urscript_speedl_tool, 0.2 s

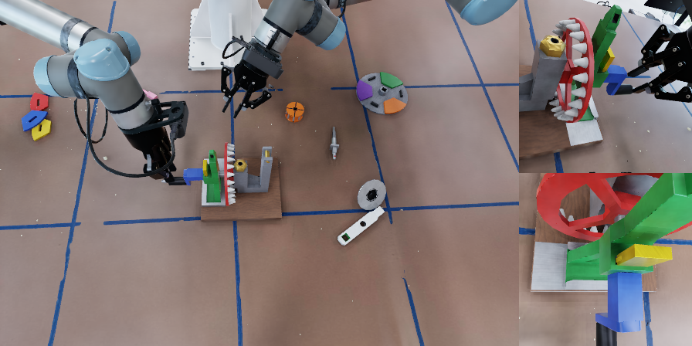R -181 717 338, 23 94 -26, 2 -27 -96, 31. L -42 677 494, -48 71 -52, -88 -39 28, 27. Camera 804, 4 90 43, 100 -4 0

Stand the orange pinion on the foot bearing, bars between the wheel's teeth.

speedl(in_tool([0.008, 0.009, -0.028, 0.01, 0.00, 0.01]), a=5) # right
rq_move(42) # right
speedl(in_tool([0.000, 0.000, 0.000, 0.00, 0.00, 0.00]), a=5) # left
rq_move(176) # left
